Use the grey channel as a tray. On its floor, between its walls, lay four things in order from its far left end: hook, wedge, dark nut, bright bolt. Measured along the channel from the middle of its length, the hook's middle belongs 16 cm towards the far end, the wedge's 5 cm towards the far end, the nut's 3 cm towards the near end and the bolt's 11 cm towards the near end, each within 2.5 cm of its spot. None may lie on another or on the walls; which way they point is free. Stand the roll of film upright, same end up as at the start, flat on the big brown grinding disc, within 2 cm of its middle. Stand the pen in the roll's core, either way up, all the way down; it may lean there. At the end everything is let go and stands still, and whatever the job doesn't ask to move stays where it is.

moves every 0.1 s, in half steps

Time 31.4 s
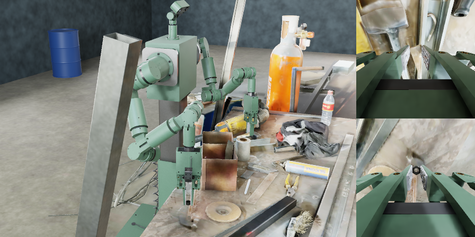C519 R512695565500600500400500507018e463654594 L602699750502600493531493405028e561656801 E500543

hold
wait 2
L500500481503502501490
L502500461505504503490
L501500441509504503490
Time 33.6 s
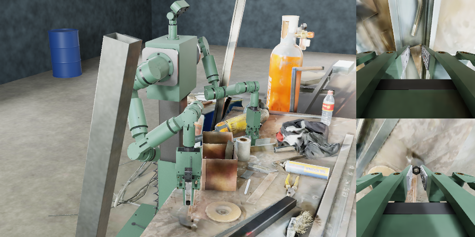C519 R513694565499600500400499507018e464654594 L603713736500600500528500404028e566650796 E500543

R530482521499498498490 L500500500500500500505
R557470538499494498490 L500490500
R577460552501494497490 L500482500
R589454559501494496490 L500478500
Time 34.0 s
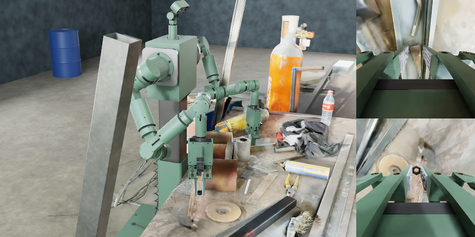C519 R523688573501600500400501504018e475653594 L603712736500600500528500404032e566650796 E500543

R592452562499494496490 L500478500
R593450564499494496490 L500478500
R593450564501494496490 L500478500e515490499
R587454572501494496490 L501476497e517488501
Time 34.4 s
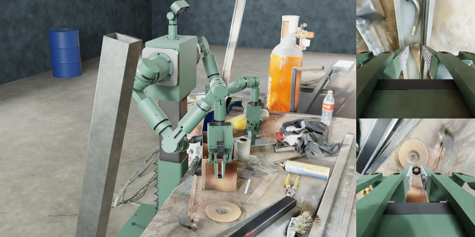C519 R546677589503600500400503499018e498647600 L603706736500600500528500404032e568648795 E500543

R582456580499492496490 L502476499
R572464590499492498490 L500456500
R563470599501494497490e560478545 L502436499
R549476608501492496490e546486550 L527424516502504493500
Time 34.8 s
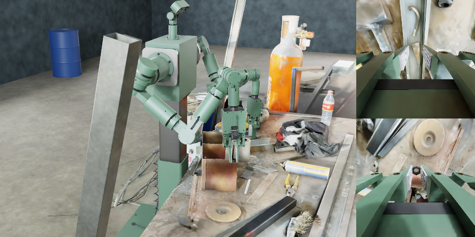C519 R561670610505600500400505494018e513643611 L604695738501600500527500404032e571644794 E500543

R537482612501492496490 L550414536503508489500
R527490618501494497490 L567422549503508484500
R515496620501494497490 L579432558504510480500
R511500621501492496490 L571444554503510482500
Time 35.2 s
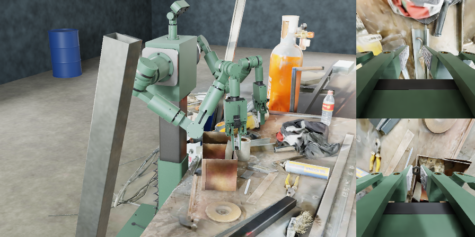C519 R566668636508600501401508489018e520643627 L618679749513599503520500402032e579639797 E500543

R511500621499492498490 L562452547504508486500
R511500621499494498490 L542464532503506491500
R511500621501494497490 L528476520500502494500
R509500621501494497490 L514488510
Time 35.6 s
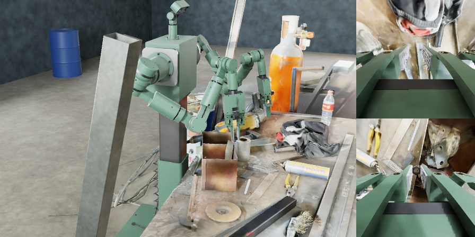C519 R569668662510599502402510484018e523643644 L627672755520598503517500401032e584637801 E500543

R508498620501494497490 L503496503
R508500620501492497490e507484559
R508500620499492498490e508480554
R508506618499494498490
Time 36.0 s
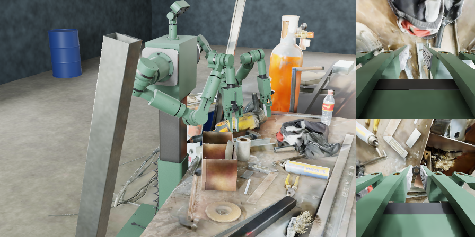C519 R571668689512599503403512479018e525639658 L627672755520598503517500401032e585637801 E500543

R508510620501494496490
R506518618501494497490
R505524616499494498490
R504536606499494498490e498482537
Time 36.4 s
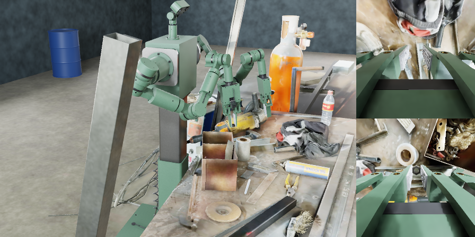C519 R573673715514599504404515475018e523636670 L627672755520598503517500401032e585637801 E500543

R503548598501494497490e498486526
R504568562
R499586534
R498592513
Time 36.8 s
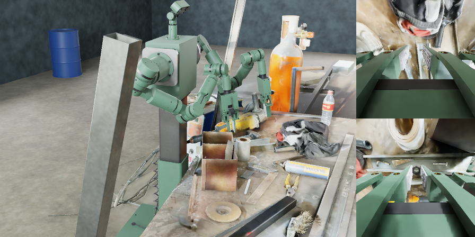C519 R574687728516599505405516473018e521638673 L627672755520598503517500401032e585637801 E500543

R498592501e487528473
R497578497e495520472
R498564494
R497558499
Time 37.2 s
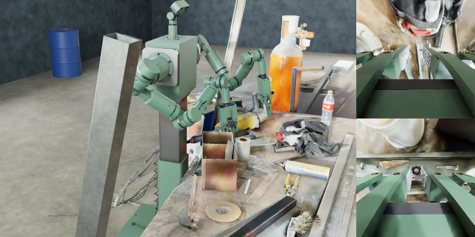C519 R574705728515599505405516473018e518643668 L627672755520598503517500401032e585637801 E500543

R497554499
R499538498
R499524498
R497510499e508496491
